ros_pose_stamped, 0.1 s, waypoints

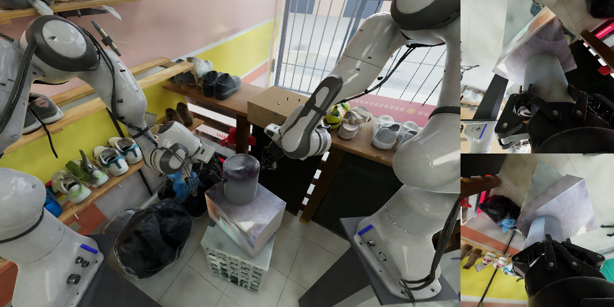R 358 -161 -36, 6 41 -91, -99 -7 -10, 0. L 345 7 -48, 5 -56 -83, 100 7 2, 88. Camera -235 0 624, 73 -3 -69, -6 -100 -2
right_pose: {position: {x: 0.3581, y: -0.1611, z: -0.0359}, orientation: {x: -0.722, y: 0.658, z: 0.119, w: 0.175}}
right_gripper: {position: 0.0000}
left_pose: {position: {x: 0.3449, y: 0.0066, z: -0.0481}, orientation: {x: 0.652, y: 0.699, z: -0.194, w: 0.220}}
left_gripper: {position: 0.0884}

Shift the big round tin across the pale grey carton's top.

right_pose: {position: {x: 0.3596, y: -0.1294, z: -0.0117}, orientation: {x: -0.724, y: 0.651, z: 0.135, w: 0.187}}
right_gripper: {position: 0.0004}
left_pose: {position: {x: 0.3486, y: -0.0186, z: -0.0174}, orientation: {x: 0.650, y: 0.692, z: -0.209, w: 0.236}}
left_gripper: {position: 0.0888}
